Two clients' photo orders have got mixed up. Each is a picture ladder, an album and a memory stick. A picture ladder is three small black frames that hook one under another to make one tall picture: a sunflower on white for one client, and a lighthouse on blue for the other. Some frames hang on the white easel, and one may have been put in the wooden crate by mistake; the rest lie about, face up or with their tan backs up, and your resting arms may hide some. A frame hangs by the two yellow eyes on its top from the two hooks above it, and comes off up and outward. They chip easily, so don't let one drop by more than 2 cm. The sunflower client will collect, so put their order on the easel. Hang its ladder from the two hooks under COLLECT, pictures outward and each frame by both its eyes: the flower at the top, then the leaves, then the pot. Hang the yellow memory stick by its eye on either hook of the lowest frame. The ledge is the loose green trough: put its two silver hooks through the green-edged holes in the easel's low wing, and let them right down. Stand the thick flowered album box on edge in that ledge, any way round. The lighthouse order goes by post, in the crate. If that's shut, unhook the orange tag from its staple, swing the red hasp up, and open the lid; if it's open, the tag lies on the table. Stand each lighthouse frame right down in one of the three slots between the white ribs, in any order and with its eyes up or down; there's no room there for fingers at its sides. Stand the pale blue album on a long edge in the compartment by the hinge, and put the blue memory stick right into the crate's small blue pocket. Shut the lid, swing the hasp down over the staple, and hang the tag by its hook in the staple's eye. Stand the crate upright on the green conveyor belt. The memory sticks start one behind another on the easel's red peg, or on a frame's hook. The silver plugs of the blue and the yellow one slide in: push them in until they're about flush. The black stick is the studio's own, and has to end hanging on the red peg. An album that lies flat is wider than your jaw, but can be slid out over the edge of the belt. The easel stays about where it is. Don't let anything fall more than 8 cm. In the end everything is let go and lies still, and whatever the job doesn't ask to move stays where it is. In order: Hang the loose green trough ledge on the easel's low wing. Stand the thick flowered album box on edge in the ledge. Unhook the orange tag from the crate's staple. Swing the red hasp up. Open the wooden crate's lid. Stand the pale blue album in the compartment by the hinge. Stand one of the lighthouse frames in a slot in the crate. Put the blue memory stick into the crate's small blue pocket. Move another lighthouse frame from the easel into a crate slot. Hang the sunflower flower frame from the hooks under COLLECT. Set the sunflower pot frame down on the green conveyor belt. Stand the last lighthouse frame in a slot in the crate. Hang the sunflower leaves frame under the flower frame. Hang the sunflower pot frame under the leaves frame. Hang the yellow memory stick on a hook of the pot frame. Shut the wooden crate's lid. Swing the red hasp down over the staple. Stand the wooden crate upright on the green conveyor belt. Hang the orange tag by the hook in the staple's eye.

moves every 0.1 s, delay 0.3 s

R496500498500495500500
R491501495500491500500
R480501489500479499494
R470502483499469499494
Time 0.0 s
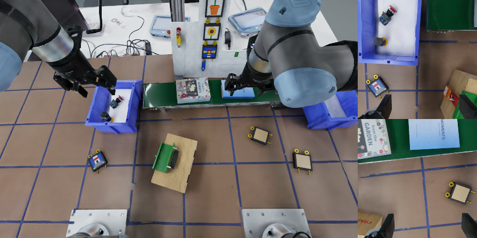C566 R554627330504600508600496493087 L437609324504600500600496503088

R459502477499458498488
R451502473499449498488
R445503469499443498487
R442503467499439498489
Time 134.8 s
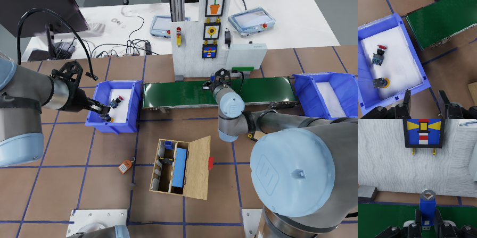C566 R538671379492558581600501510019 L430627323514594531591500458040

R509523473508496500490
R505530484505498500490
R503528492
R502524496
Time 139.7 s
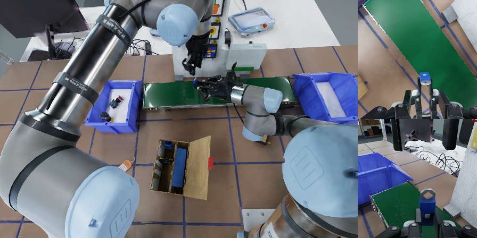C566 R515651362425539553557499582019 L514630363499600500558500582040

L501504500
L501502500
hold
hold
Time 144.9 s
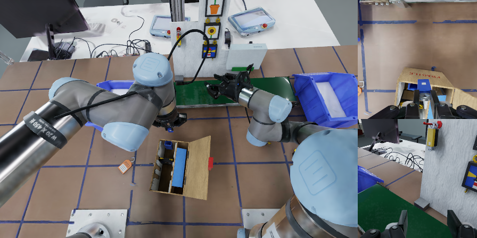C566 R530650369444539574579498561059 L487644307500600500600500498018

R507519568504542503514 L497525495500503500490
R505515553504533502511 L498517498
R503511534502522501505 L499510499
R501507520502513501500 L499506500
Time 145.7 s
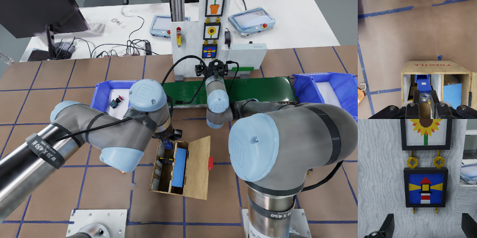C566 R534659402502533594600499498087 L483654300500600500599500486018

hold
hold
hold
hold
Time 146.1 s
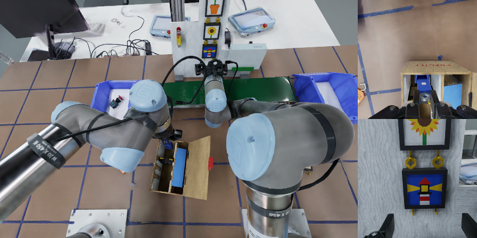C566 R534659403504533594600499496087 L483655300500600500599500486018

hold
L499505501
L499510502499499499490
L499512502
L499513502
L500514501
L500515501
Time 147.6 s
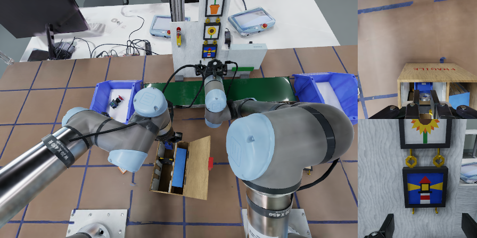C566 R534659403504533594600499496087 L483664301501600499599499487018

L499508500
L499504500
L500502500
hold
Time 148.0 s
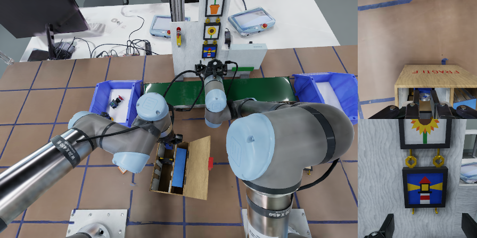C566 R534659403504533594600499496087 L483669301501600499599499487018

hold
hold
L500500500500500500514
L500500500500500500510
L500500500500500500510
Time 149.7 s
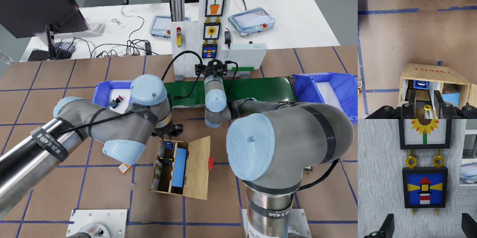C566 R534659403504533594600499496087 L484653304500600499600500501028

L505464524501469500506
L503476516500479500500
L502485510500487500500
L501492506500493500500
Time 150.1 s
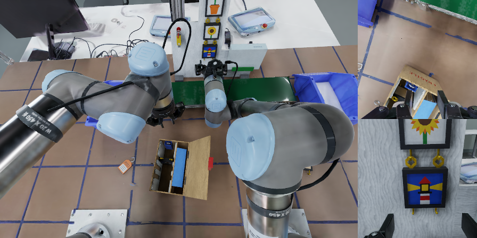C566 R534659403504533594600499496087 L486639312500600500593500538038

L501496503500497500500
L500498502
hold
hold
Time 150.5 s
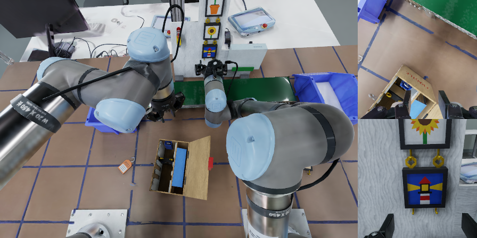C566 R534659403504533594600499496087 L487635315500600500587500550040

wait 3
R500501507
R500502514
R500504527501500500500
R501507537
R501507539
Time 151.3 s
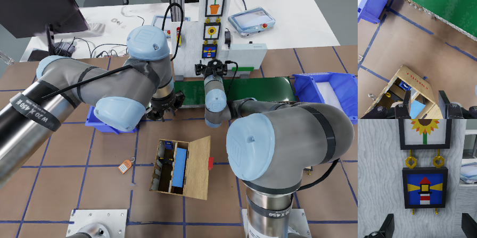C566 R534659403504533594600499496087 L487635316500600500586500551040

R501507538
R501506530
R501505523
R501504515
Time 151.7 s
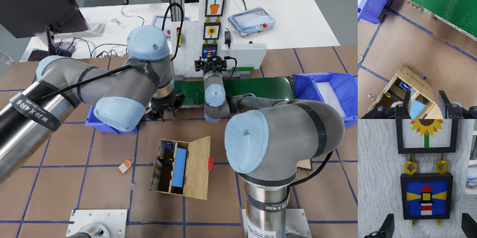C566 R534660411504532595600499496087 L487635316500600500586500550040

R500503509
R500503505500499500472
R500503503500499500472
R500502502500499500472
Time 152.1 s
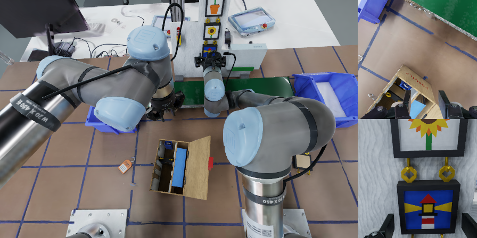C566 R534661417504532595600499496087 L487635316500600500586500550040

R500502501
R501501500500500500484
R500501500500500500487
R500501500500500500487
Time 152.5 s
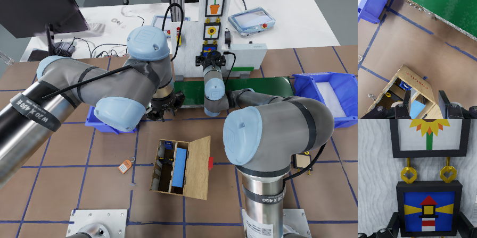C566 R534661418503532595600499497074 L487635316500600500586500550040

R500501500500500500487
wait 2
R500501499498500500490
R501500498497500500490
R501499496495500500490
R501498495493501500490
R501497494492501499490
R500496494492501499490
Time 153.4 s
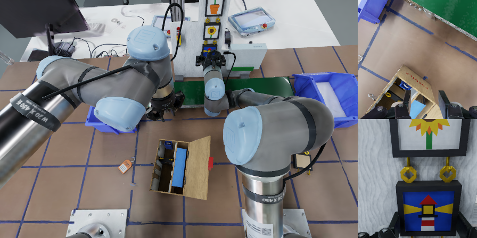C566 R534661418503532595600499497072 L487635316500600500586500550040

R500496493491500499490
R499495492490500500490
R499495492489500500490
R499495491488500500490
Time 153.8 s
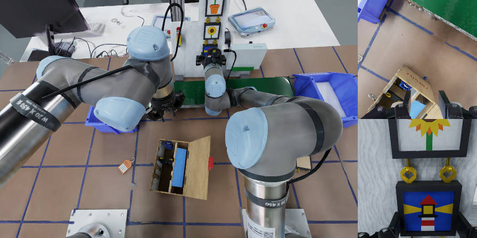C566 R535661417503538592600499497072 L487635316500600500586500550040

R499495491489500500490
R500495491490500500490
R500494491491500501490
R500494492491500501490
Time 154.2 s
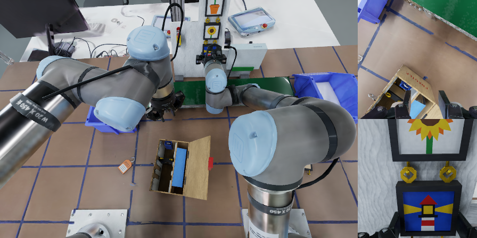C566 R535660415503546589600498497072 L487635316500600500586500550040

R500494492493500501490
R500494493495500500490
R500495494497500500490
R500496496
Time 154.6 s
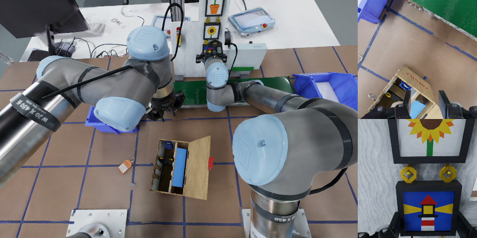C566 R534659413503552585600499497072 L487635316500600500586500550040

R500496492
R499496489
R499495483502500500490
R499495478504500500490
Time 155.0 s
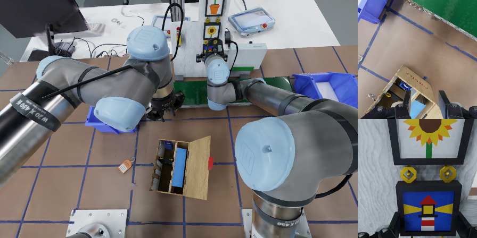C566 R534658412503556583600499497072 L487635316500600500586500550040

R499495481504500500490
R499496486503500500490
R499497491
R499498495
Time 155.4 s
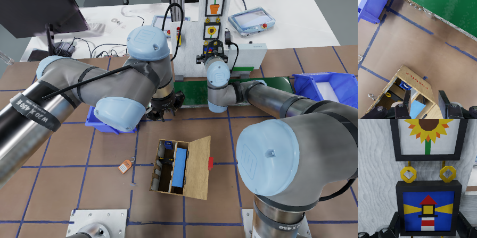C566 R534657409503555583600499497072 L487635316500600500586500550040

R499498497
R500498498
R500498499
hold
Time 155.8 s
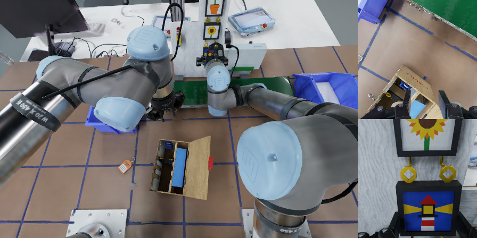C566 R534657406503554584600499497072 L487635316500600500586500550040

hold
hold
hold
hold
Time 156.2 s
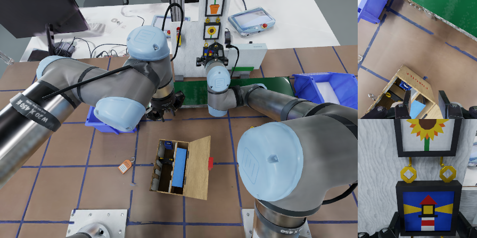C566 R534656406503553585600499497072 L487635316500600500586500550040

hold
R498499492502497501490 L504498504500495500500
R496497483504493501490 L507497509500490500500
R490493462509483503490 L517493521500477500500
R487489443514474505490 L525491531500467500500
R482484422518464507490 L534487542500454500500
R478480405522457508490 L541484551500446500500
R477479399523455508490 L545482556499439500500
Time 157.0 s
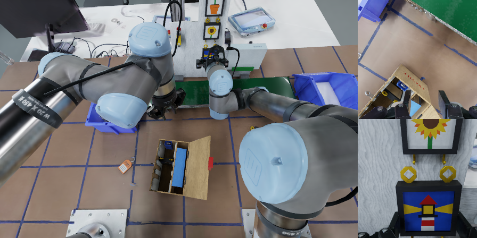C566 R533656402497551586600500503072 L488634318500600500582500558040

R476478397524455508490 L548482559499436500500
R480481412520463506490 L549481561499434500500
R484485428516470505490 L550482561499434500500
R490490451511480503490 L550482561500434500500
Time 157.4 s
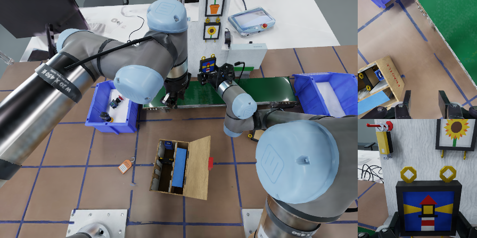C566 R528652383466535587593503536072 L497630329500600500551500586040

R494495470506488502490 L550482561500434500500
R497498484503493501490 L547483557500438500500
R499500492501497500490 L544484553500442500500
R500501496 L535495542500453500500
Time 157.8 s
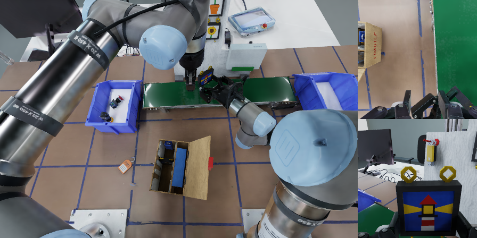C566 R524648365442521579580500559072 L509625344500600500498500600040

R500502498 L528505533499463500500
L518517521499476500500
L511525513499485500500
L506522507500492500500
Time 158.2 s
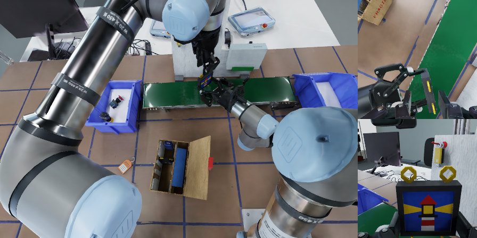C566 R523647362439519577578499563072 L520621357500600500452500588040

L504517504500496500500
L502512501
L501507500
L501505500
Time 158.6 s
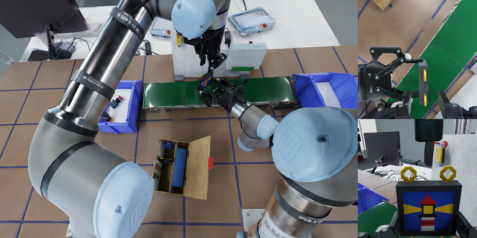C566 R523648362439519577578499563072 L523624361500600500439500579040

L501503500
hold
hold
hold
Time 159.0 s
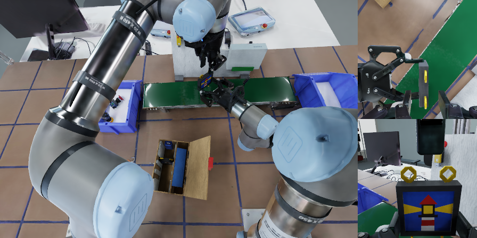C566 R523648362439519577578499563072 L524627361500600499438500578040

hold
L499507500
L499513500
L499522501
L499528501
L499528501
L499528500
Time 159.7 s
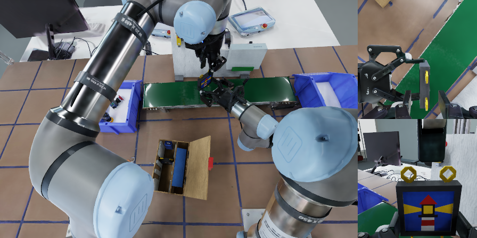C566 R523648362439519577578499563072 L524629361500600499438501578040

L499523500
L499517500
L499510500
L499505500
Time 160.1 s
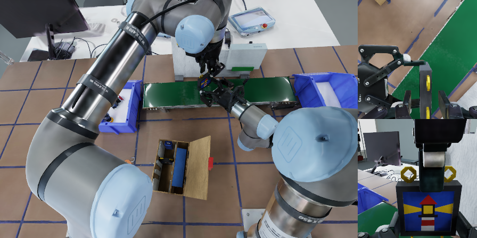C566 R523648362439519577578499563072 L524636361500600499438501578040

L499502500500500500464
L499500500500500500464
L499499500500500500464
L499498500
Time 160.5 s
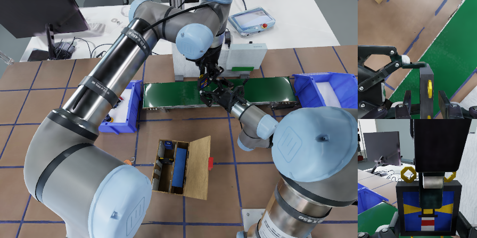C566 R523648362439519577578499563072 L524640361500600499438501578040

L499498500500500500478
L499498500500500500487
L499498500500500500488
L500498500500500500487
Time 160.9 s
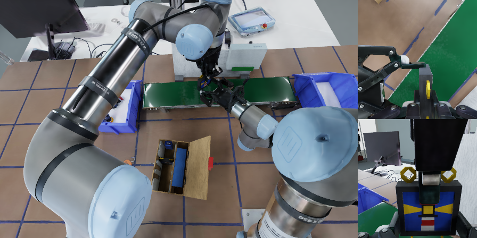C566 R523648362439519577578499563072 L524640361500600499438500578017

R501500500500500500515
R501500500500500500515
R501500500500500500515
R501500500500500500515
R506499494500500500512
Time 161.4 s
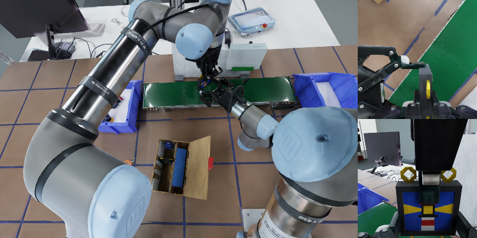C566 R523648362438519577578499563072 L523640361500600499438501578017

R511497488
R522493474
R531490463
R532489461
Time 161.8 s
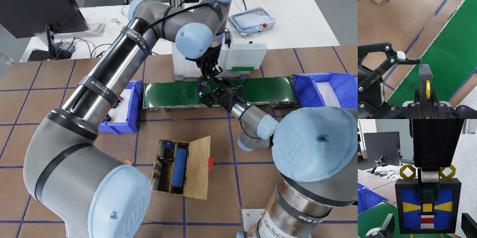C566 R523648361439519577578499563087 L523639361500600499438501578017

R530490462
R522493473 L497501493500502500490
R514495482 L493501486499504500490
R507497490 L485501468499508501490
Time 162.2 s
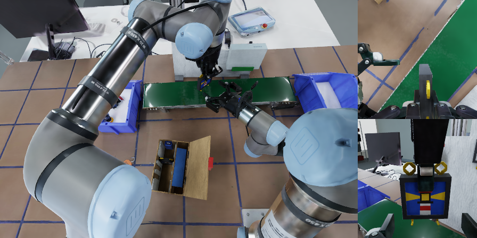C566 R529646354439519577578499563087 L524639361500600499438500578017

R503498495 L478499453499512502490
R501499498 L470499435499516502490
L464499421499520503490
L459499411499522503490
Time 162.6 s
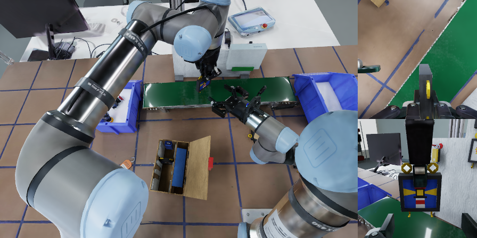C566 R534645349439519577578499563087 L522640358500600499440501580017

L456499405499523503490
R500498508500503500500 L455500402499524504490
R500496517499506500500 L454500401499524504490
R500492539498514500500 L454500400499524504490
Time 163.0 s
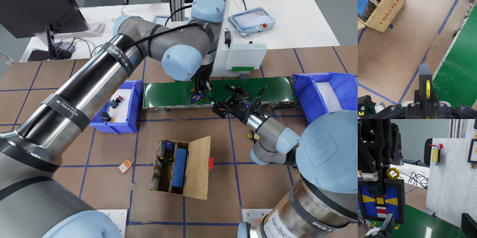C566 R534645349439519577578499563087 L514639341497600498453500588017

R499489559496520499500 L454500400499525504490
R499485580495528499500 L454500400499525503490
R498482595494533498500 L454500400499525503490
R498479604493537498500 L454500401499524503490
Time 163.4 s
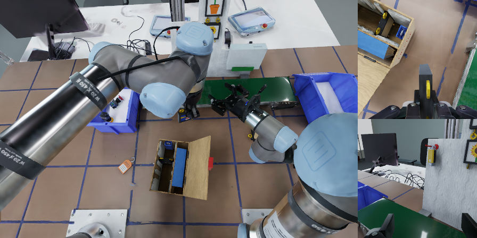C566 R534644351441519578580499560087 L504639321494600499469499595017

R498479609492539498500 L454500401499524504490
R497479606492538498500 L458500410499522503490
R497480601493536498500 L461501417499520503490
R497484582494530498500 L468507433499516503490
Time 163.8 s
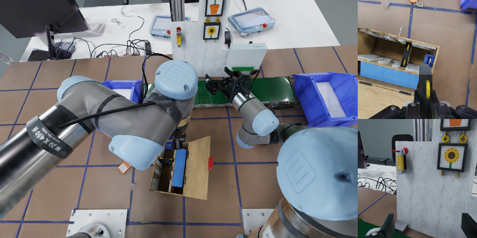C566 R534640374465524590593500536087 L492638294491600500491500600017

R497487565496524498500 L475513447499513502490
R497492542497516499500 L483526465499509502490
R498496525498509499500 L489537478500506501490
R498499513499505499500 L494539489500503501490
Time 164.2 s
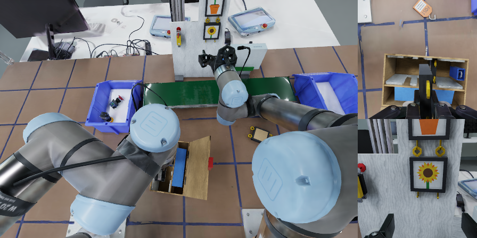C566 R535635398493530595600500507087 L482638275489599501508500600017

R498500507 L497539494
R499501503 L498528497
R499502502 L499519498
R499502501 L499511498
